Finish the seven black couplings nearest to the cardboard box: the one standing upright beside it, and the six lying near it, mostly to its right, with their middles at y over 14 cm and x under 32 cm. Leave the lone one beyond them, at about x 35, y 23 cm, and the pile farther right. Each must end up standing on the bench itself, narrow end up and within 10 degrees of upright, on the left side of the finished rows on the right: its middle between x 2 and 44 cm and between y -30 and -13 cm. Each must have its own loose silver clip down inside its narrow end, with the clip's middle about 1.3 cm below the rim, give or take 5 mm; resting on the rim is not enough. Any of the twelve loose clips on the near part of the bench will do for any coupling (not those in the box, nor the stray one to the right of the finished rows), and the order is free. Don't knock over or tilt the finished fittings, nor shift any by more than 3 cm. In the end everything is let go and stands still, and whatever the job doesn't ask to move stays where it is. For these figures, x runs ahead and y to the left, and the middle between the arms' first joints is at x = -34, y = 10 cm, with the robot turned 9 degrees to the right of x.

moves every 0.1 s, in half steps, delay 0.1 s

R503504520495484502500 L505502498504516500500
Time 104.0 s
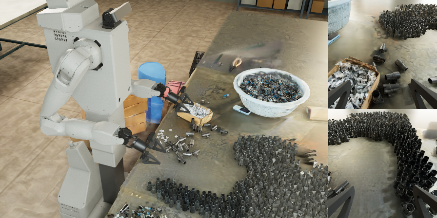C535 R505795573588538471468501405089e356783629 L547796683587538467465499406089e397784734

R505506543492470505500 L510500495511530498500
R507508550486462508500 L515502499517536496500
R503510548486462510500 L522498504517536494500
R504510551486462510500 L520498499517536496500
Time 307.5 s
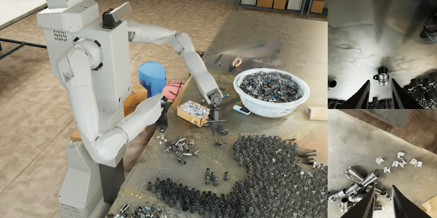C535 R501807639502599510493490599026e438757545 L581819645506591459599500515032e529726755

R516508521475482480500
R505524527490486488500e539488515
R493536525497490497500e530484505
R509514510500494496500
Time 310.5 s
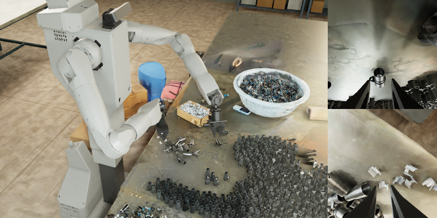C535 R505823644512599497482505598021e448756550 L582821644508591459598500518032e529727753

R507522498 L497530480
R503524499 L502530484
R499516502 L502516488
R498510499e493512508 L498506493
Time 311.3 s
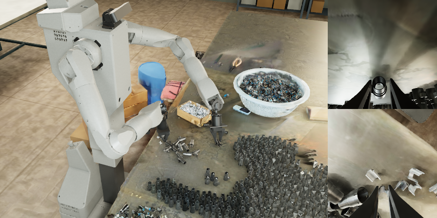C535 R506827644512599497481505598015e447758552 L583826640508590458598500519026e530731749

L501500498501500498494
R499504497 L501500498501500498494
R498502499499502502507 L499500497500500500494
L500500500500500500495
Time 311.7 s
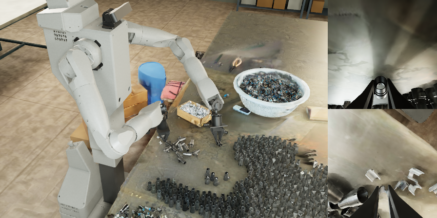C535 R506827644512599497481505598014e447758552 L583826640509590458598500519019e530731749

hold
hold
R498488499 L500484500500500500507
R500472500 L500470500
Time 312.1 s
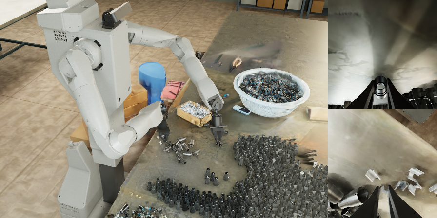C535 R506827644512599497482506598014e447758552 L583826640508590458598500519019e530731749

R501460503 L500460500
R505452504 L509454505
R508464501 L513466505
R509480499 L509482504
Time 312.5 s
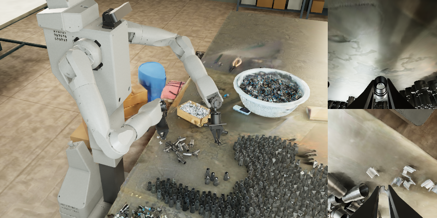C535 R505822645510599497482505598014e448758551 L581821639508591458598500518019e530729750

R504490500 L503496503
R503492499
R504492500
R504494500
R504494500
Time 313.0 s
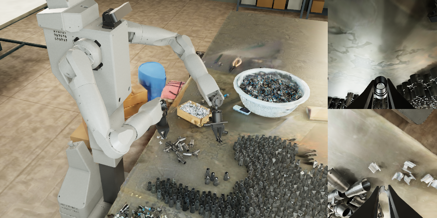C535 R505821644511599496482505598014e448757551 L583819639508590458598500518019e530728751

hold
hold
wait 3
R500514500
R500524500
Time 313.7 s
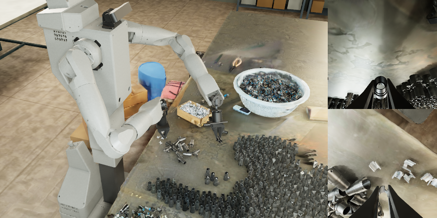C535 R505820644511599497482505598014e448757551 L583819640508590458598500519019e530728751

R500526500
R498524499
R495520502
R497518503
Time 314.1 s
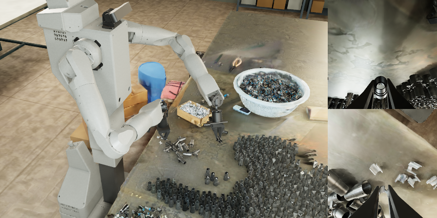C535 R506824644511599496482506598014e448757551 L583819640508590458598500519019e530728751

R497516503
R497512503500498500514
R497506503500498500506
R497504503
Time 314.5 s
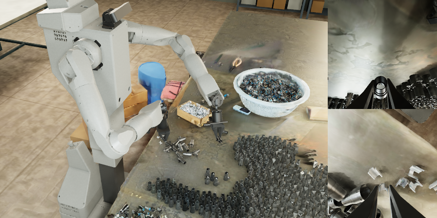C535 R506825644512599496482506598020e447758551 L583819640508590458598500519019e530728751

R497504503
R499504502
R499504502
R499502502
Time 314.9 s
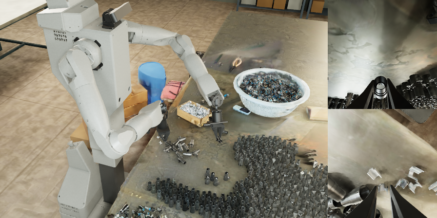C535 R506826644512599496482506598020e447758552 L583819640508590458598500519019e530728751

R497506501
R500512500
R498512499
R500506500
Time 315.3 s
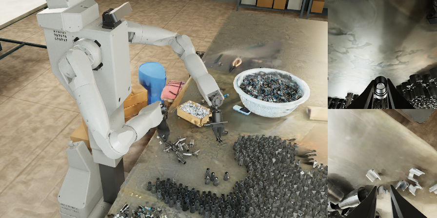C535 R506827644512599496482506598020e447758552 L583819640508590458598500519019e530728751

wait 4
R501502498
R499504497
R499502497500500500495
R499502497500500500495
R498502499500500500494
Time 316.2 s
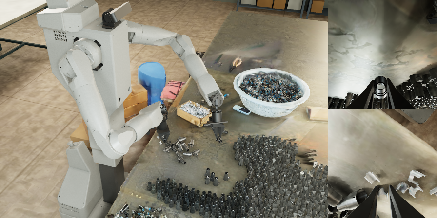C535 R506828644512599497481506598017e447759552 L583819640508590458598500519019e530728751

R498502499500500500495
R498502499500500500495
hold
R498486499500500500507
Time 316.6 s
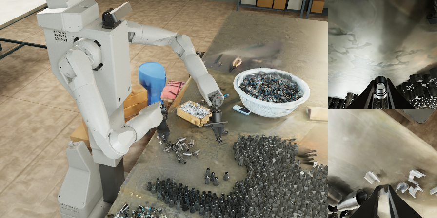C535 R506828644512599497481505598014e447759552 L583819640508590458598500519019e530728751

R498470499
R501460498
R504456501
R509468499
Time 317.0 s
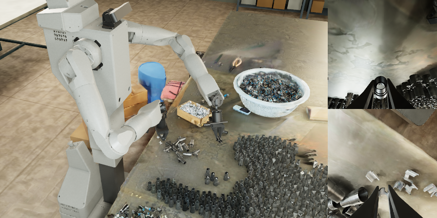C535 R504824644511599497481505598014e447758551 L583819640508590458598500519019e530728751

R507484498
R503496497
hold
hold
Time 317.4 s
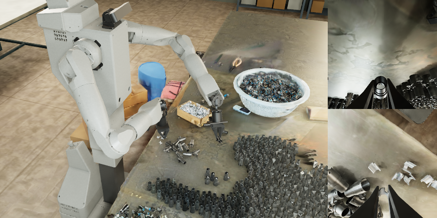C535 R505821644512599497481505598014e448757551 L583819640508590458598500519019e530728751

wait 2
R503486497511506506500 L497472492
R504472495524512511500 L493446485
R509466486529518513500 L491440479486496510500
R505472481529518513500 L503438475472492517500
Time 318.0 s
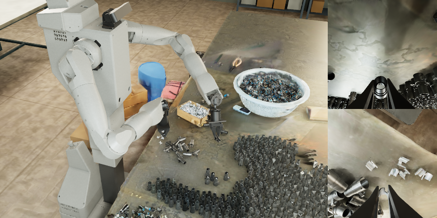C535 R506818645506600507487493599014e446755548 L580815638506590458598502519019e530727752

R499476485531518514500 L501458487469490525500
R499476485530518516500e474474462 L498474499472490524500
R497476486530518516500e473476464 L489486496473488526500
R501474485529518513500 L486484491470488527500
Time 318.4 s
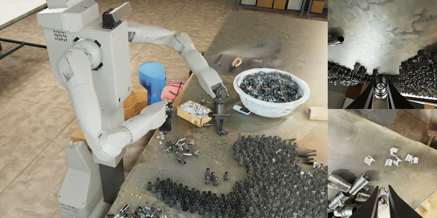C535 R506812643498595530501470595014e440752541 L581803634497580439595521523019e529727755

R510472478528522511500 L486482482471488525500
R505476481529522513500 L490476477471486525500
R497484480529520515500 L486482475473486526500
R497486480529520515500 L484488475473486526500
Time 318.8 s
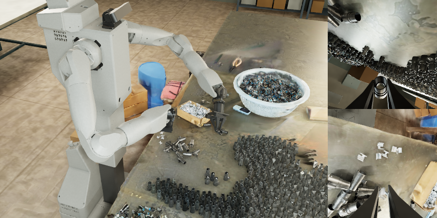C535 R508804640497586550517451586014e434748536 L578797629490564424587543525019e526731758

R500484477529522513500 L482496474475486527500
R502484473529522513500 L481496471474484529500
R499490470529522513500 L480496467475484527500
R499494470529524513500 L478496462475484527500
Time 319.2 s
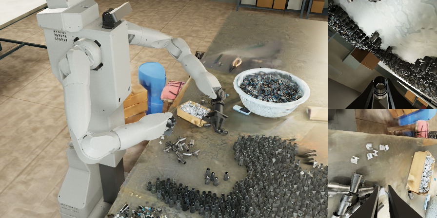C535 R509799637498573568534436569014e426747531 L576794625490547412574563525019e523737758

R498496467527524512500 L478500462477484528500
R498496467527524512500e456486481 L480502462476482529500
R498500471522520510500 L479504464478482530500
R498502476514514508500 L479506466478482530500
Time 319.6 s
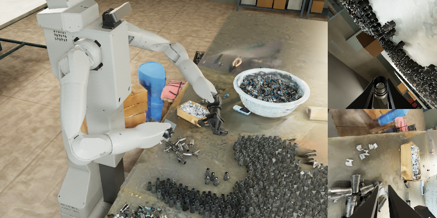C535 R510797631506558581549427549014e418745528 L573792618493530405557580521019e519744756

R498500482515512506500 L479504464480482529500
R499498487515512506500 L479504464480482529500
R497502484514512508500 L479504464482482532500e467550481
R499504480512512507500 L477502464482480532500e463550480
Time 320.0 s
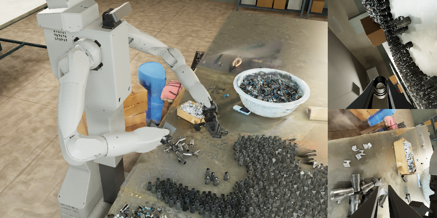C535 R510796628511550586555425536014e413744527 L572792612503516401537592516019e514752753

R501502481513514505500 L474506462482480532500
R499500485513514505500 L472508462484482532500
R497502484512512507500 L476508463485482535500
R498504482512512507500 L479502464483482534500
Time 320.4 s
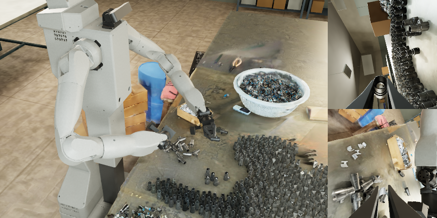C535 R511795625517542589561424524014e409743526 L569793606514506401513599508019e508760750

R501502481513514505500 L482498463484482532500
R498502482513514505500 L480500462485482533500
R497506484512514507500 L477502464487482534500
R497506484512514507500 L476504463487482534500
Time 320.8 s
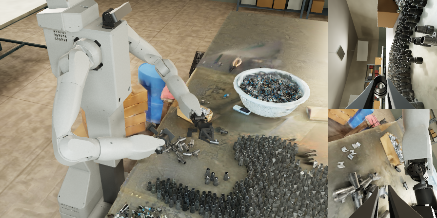C535 R511795622524535591565425511014e406743525 L567792600527501404490599498019e502767745

R500504483512514507500 L477504464488484536500
R499504480512514507500 L479504464488484536500
R501504481512516507500 L479502464489484534500
R501506481512516507500 L479504464488484536500
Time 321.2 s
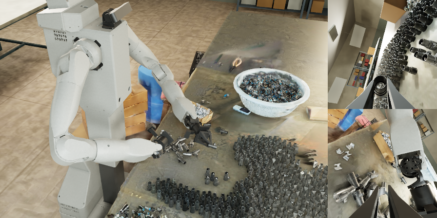C535 R512794618532527591568427498014e402742525 L564793594539502408467593488019e496773740

R498506482511514506500 L477506464488484536500e454536459
R498506482511514506500 L479506464490484537500
R500504483512516507500 L477510464490486539500
R500504483512516507500 L477510464490486537500
